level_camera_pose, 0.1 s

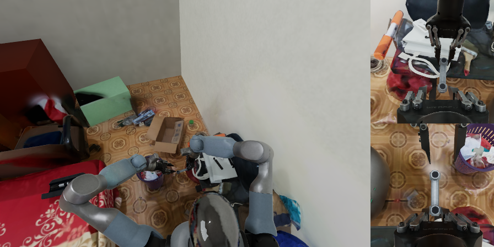R 7 1132 552, -19 98 -6, -28 0 96, 23. L -87 1096 536, 63 74 25, 36 0 -93, 43. Camera 1722, -1 76 65, 100 1 0
R502783388481598494472500596023 L478774384563574525536500407043

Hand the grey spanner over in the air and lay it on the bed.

R501783388480598494472500596005 L482771383565573520528501404043
